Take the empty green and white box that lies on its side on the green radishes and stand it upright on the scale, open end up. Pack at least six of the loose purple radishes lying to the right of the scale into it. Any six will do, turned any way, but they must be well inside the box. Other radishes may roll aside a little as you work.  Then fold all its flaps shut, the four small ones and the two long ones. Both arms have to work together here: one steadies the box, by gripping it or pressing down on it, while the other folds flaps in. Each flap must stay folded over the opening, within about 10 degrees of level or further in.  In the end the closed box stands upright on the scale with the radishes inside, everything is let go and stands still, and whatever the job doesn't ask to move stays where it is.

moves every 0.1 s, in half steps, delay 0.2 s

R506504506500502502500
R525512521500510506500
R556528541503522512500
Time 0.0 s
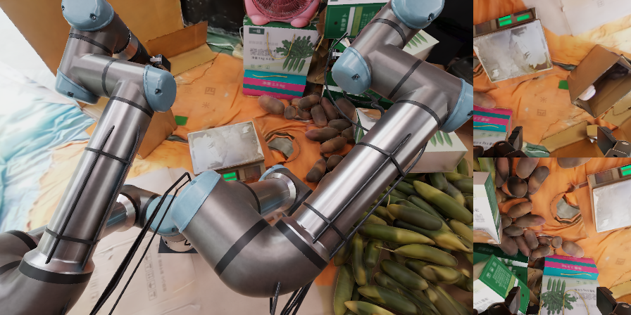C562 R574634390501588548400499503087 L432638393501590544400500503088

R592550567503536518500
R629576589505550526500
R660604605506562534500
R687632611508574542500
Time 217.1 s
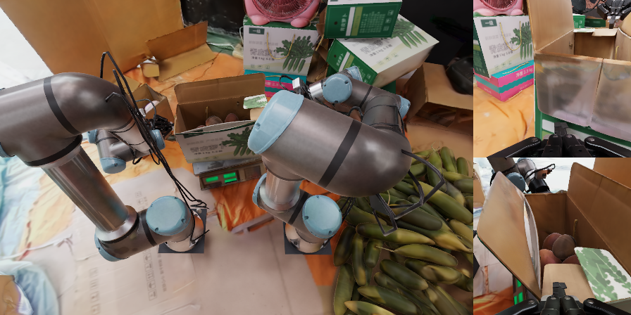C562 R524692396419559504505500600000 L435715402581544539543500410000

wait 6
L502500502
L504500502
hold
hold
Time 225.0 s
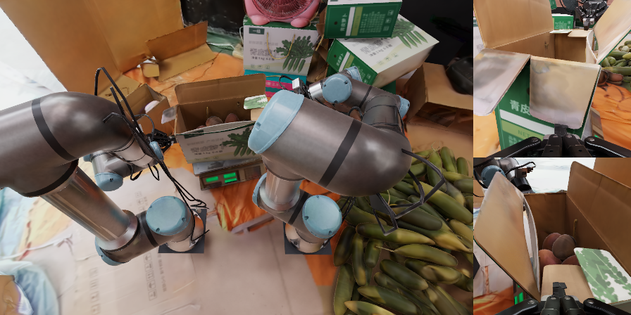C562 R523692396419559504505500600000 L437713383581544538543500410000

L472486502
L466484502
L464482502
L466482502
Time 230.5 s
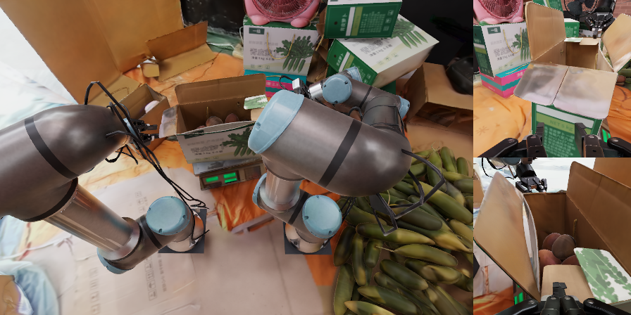C562 R524692396419559504505500600000 L419704388581544539543500410040

L539514510
L545514507
L546514507
L540512506
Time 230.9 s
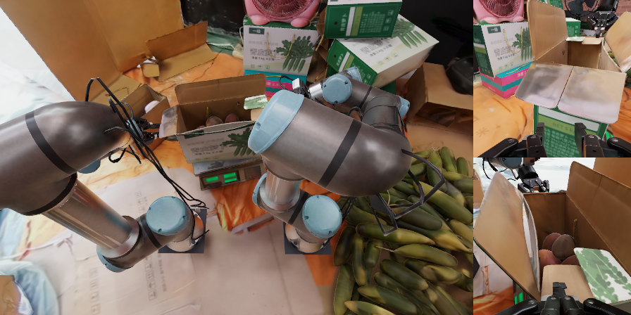C562 R524692396419559504505500600000 L421706390581544539543500410040

L528486504
L516460501
L510422499496500506500
L506390500495500512500
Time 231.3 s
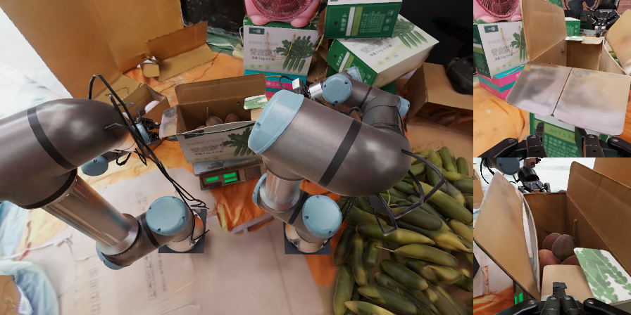C562 R524692396419559504505500600000 L426706391581544539543500410040

L522374503491500519500
L538368504489500525500
L554384507489500525500
L565402508489500525500
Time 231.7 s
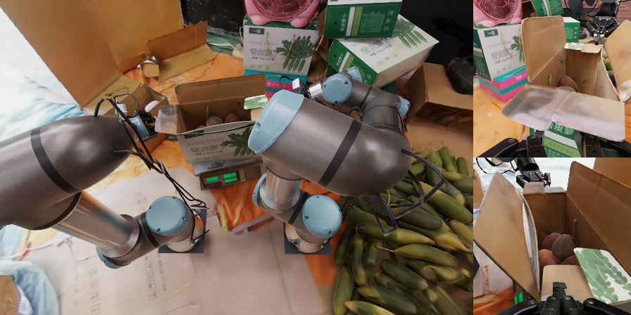C562 R524692396419559504505500600000 L427695391579548538543500410040

L563434510495500518500
L559462511499502514500
L553482511503504510500
L551498511504504506500
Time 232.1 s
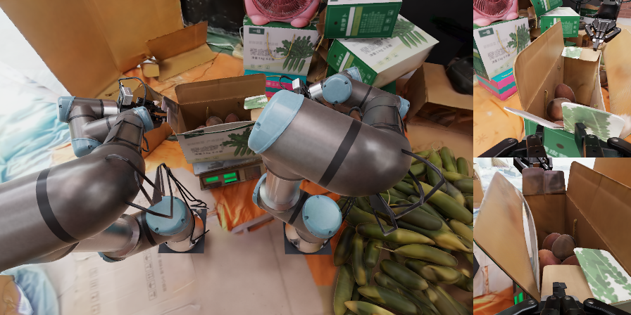C562 R524692396419559504505500600000 L434683392574557535543500410040

L549504511506506506500
L549508511508506504500
L549508511508506504500
L543508510508506504500
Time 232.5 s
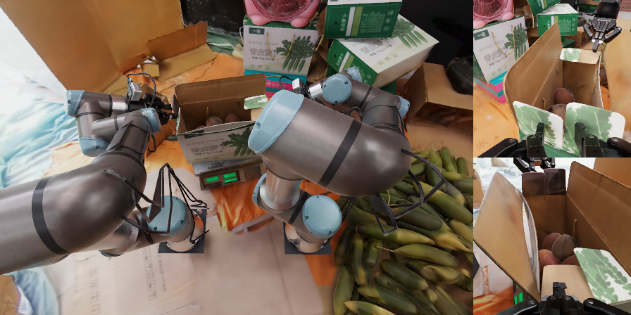C562 R524692396419559504505500600000 L441682393573559535541503409040

L537518508504504502500
L530526506
L526536505
L524540503
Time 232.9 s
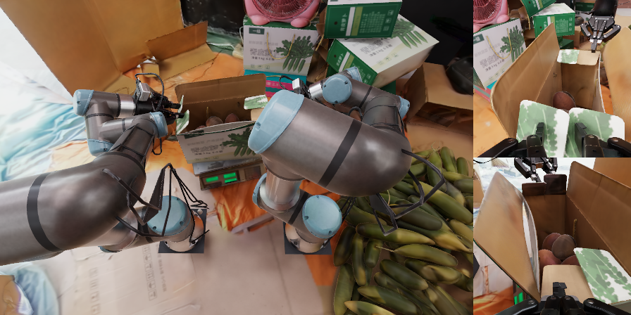C562 R524692396419559504505500600000 L446683395573559535539507408040

L524544503
L518534501
L516532501
L516530501
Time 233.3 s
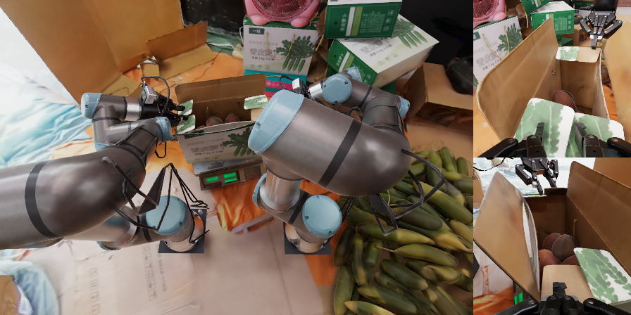C562 R524692396419559504505500600000 L449688395573559535539507408040

L512524501
L508518502
L486494505500500500460
L466472508500500500460
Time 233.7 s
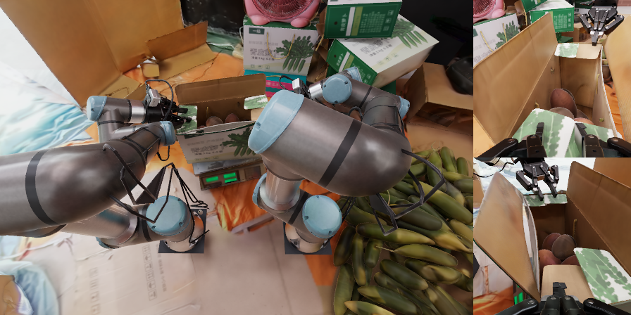C562 R524692396419559504505500600000 L451691395573559535539507408040

L435444514500500500460
L411416521
L402400542500498500471
L401390560498496498486
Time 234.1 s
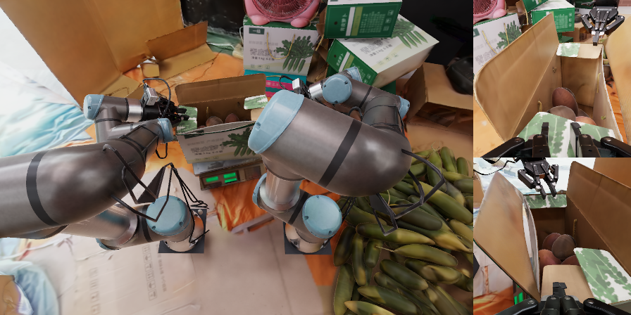C562 R524692396419559504505500600000 L447689396573559535539507408022

L419392587494494496500
L434396608492492494500
L452410611490492495500
L464422608490492495500
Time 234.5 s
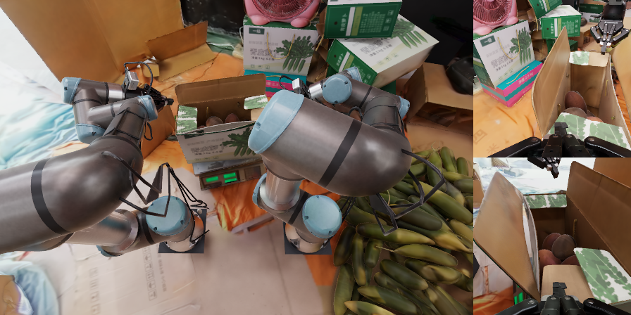C562 R524692396419559504505500600000 L436677403573559535540506408000

L477444579492494496500
L487464553494496498500
L494480530
L497490514
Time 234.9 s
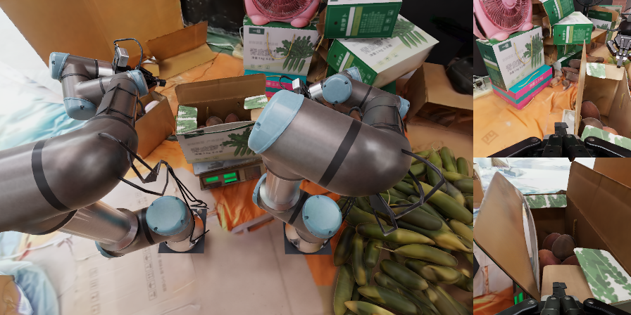C562 R524692396419559504505500600000 L431667415573559535543501410000

L498496508
L498498504
hold
hold
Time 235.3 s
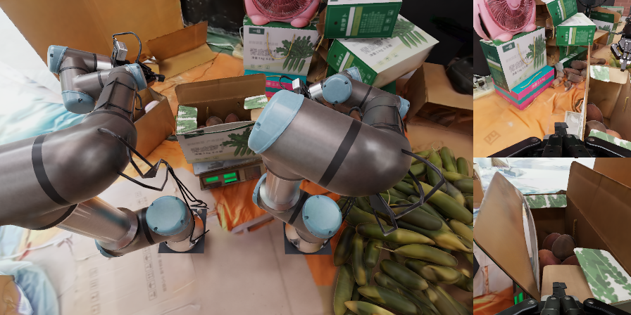C562 R524692396419559504505500600000 L430665418573559535543500410000

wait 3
L510506499
L520514501
L530520502
L538524502
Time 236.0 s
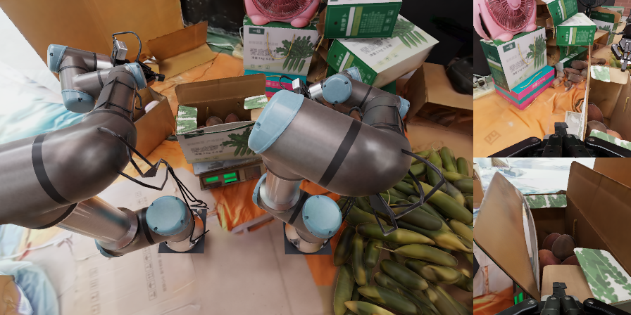C562 R524692396419559504505500600000 L431665418573559535543500410000

L540526504
L538526504
L538526504
L538526504
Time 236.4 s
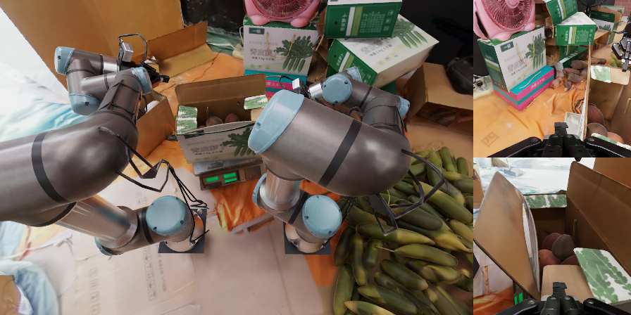C562 R524692396419559504505500600000 L435668419573559535543500410000

L540528504
L542528504
L542528504
L538526502
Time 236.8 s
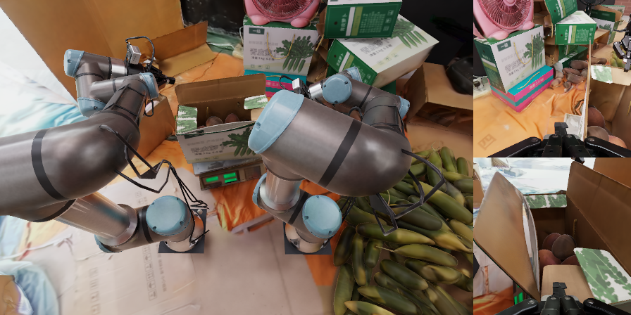C562 R524692396419559504505500600000 L439671420573559535543500410000

L531524490
L523524479
L516522467
L512520461
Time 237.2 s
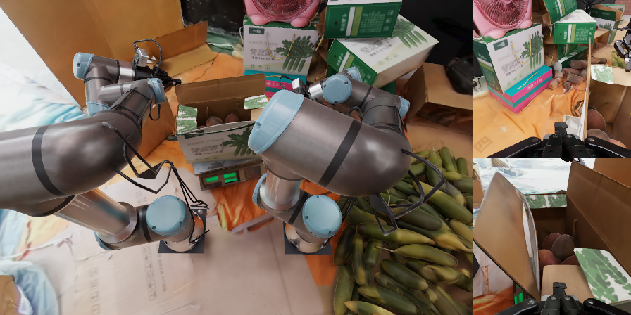C562 R524692396419559504505500600000 L444674420573559535543500410000

L509520455
L509520453
L509524451
L509526455
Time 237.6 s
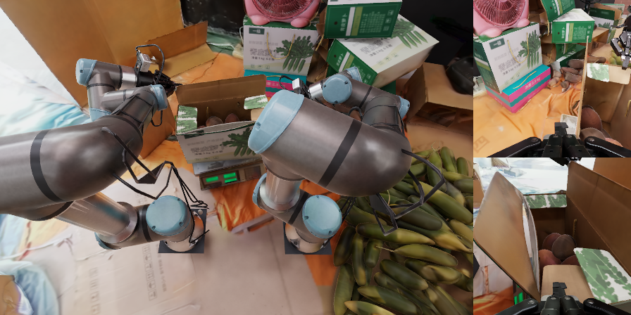C562 R524692396419559504505500600000 L445675416573559536544501410000

L500500500500500500500
L500500500
L492490504
L490488509
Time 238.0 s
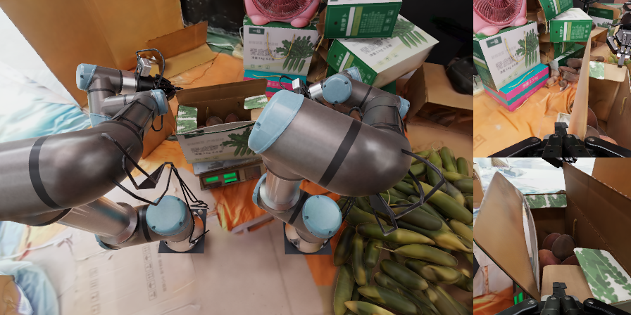C562 R524692396419559504505500600000 L446677413573559536544501410000

L492488506
L494492504
L498496502
hold
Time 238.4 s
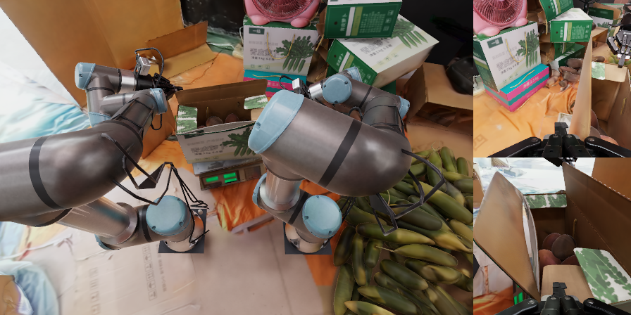C562 R524692396419559504505500600000 L445676413573559536544501410000

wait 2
L499500488
L501500476
L502502464
L503504454
L505504452
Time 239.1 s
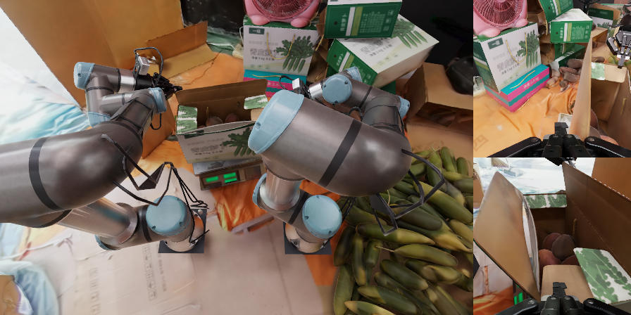C562 R524692396419559504505500600000 L445675413573559536544501410000

L505504452
L506514460
L506526468
L507534476
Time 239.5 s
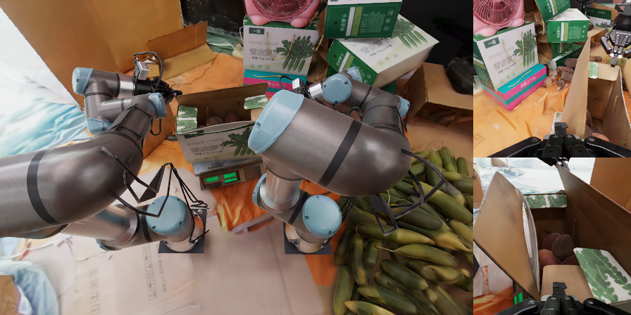C562 R524692396419559504505500600000 L445675408573559536544501410000

L507538482
L507534486
L508534494
L506532500
